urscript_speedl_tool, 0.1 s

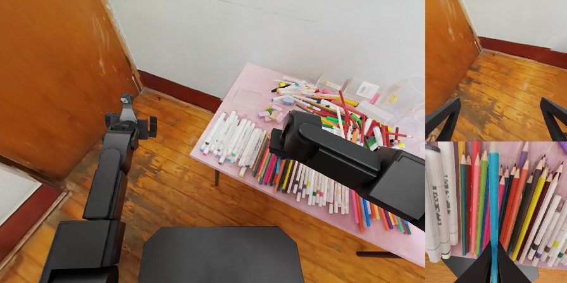R 207 534 254, -1 100 -1, 96 1 -29, 6. L -255 509 385, -10 52 85, 99 16 2, 99. Base. Camera 594, 0 87 50, 100 0 0

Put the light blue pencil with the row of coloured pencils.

speedl(in_tool([-0.004, -0.017, 0.048, 0.08, 0.13, 0.65]), a=5) # right
rq_move(252) # right
speedl(in_tool([0.000, 0.000, 0.000, 0.00, 0.00, 0.00]), a=5) # left
rq_move(3) # left
set_base([0.000, 0.000, 0.00])
